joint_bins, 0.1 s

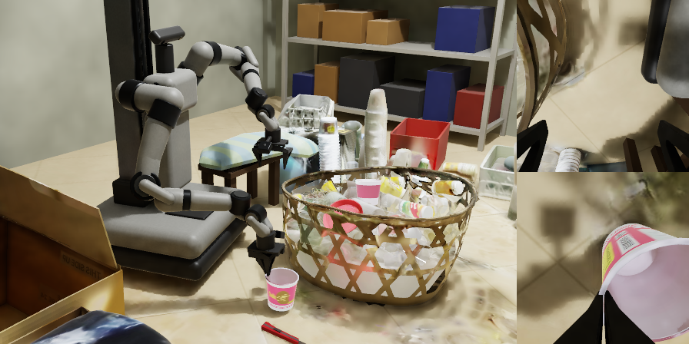R joints 3 35 -24 -110 -63 31 -79, 415 -201 104, 7 0 -100, 100 -7 7, 1. L joints -53 73 -74 -142 -6 59 -57, 302 179 320, 0 0 -100, -100 -1 0, 89. Camera 907 -1659 996, -32 88 -34, 94 34 0

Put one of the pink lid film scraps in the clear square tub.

128 128 128 128 128 128 128 0 128 128 128 128 128 128 128 253
